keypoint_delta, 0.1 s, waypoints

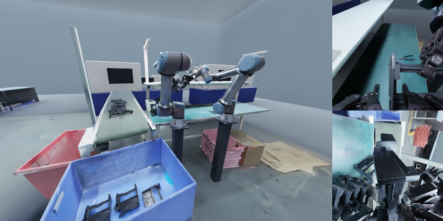R 174 62 1275, -86 48 14, -50 -82 -28, 17. L 104 72 1320, 67 66 35, 45 1 -89, 43. Camera 473, 0 30 95, 100 0 0

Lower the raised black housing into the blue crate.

R499500500493487496510515505 L502502500482500536518501466
